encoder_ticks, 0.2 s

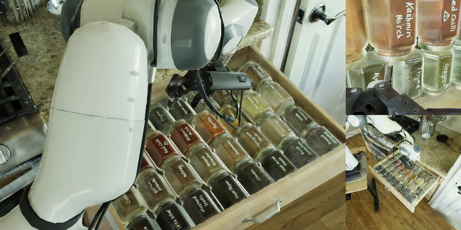R joints -13 47 -9 -92 31 118 -67, 595 -148 -15, -14 41 -90, -42 80 43, 78. Camera -213 -115 852, 67 -1 -74, -1 -100 0
1902,2584,1942,1002,2400,3388,1289,78

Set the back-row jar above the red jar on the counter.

1886,2621,1955,1045,2406,3362,1275,78
